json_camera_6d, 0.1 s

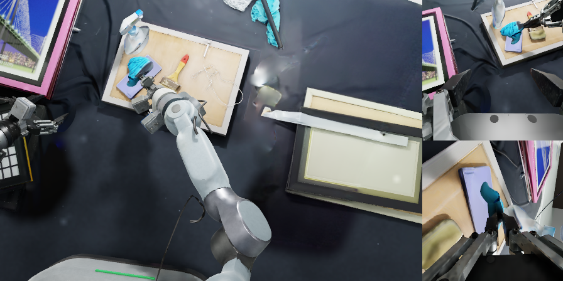R -223 -202 1177, -51 -50 70, -41 -58 -71, 9. L -439 -100 1042, 41 -48 77, 82 57 -7, 89. Camera 1246, 0 -13 -99
{"right": {"position": [-0.223, -0.202, 1.177], "rotation": [-0.761, 0.643, -0.087, -0.407, -0.577, -0.708], "gripper": 0.009}, "left": {"position": [-0.439, -0.100, 1.042], "rotation": [0.409, -0.661, -0.629, 0.816, 0.574, -0.073], "gripper": 0.089}}

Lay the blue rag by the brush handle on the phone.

{"right": {"position": [-0.221, -0.196, 1.187], "rotation": [-0.762, 0.642, -0.086, -0.409, -0.580, -0.705], "gripper": 0.000}, "left": {"position": [-0.439, -0.100, 1.042], "rotation": [0.408, -0.661, -0.630, 0.817, 0.573, -0.072], "gripper": 0.089}}
